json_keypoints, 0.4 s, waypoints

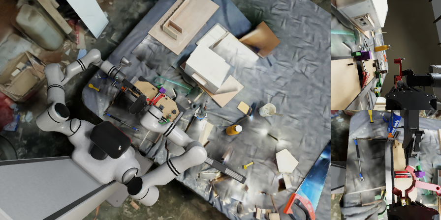R 301 -55 191, 18 10 -98, 98 1 18, 21. L 318 52 203, 2 -99 -15, -18 -15 97, 13. Camera 179 -200 1321, 14 11 -98, 63 -78 0
{"right": {"points": [278.7, -67.5, 307.9, 280.4, -55.2, 186.8, 320.6, -54.9, 194.3]}, "left": {"points": [316.5, 170.3, 221.1, 315.5, 49.2, 218.5, 321.4, 54.2, 186.8]}}

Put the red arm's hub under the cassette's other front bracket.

{"right": {"points": [277.8, -60.9, 310.8, 272.5, -44.5, 188.8, 327.4, -43.4, 199.4]}, "left": {"points": [313.7, 166.0, 223.6, 312.3, 45.9, 216.2, 315.9, 48.7, 196.7]}}
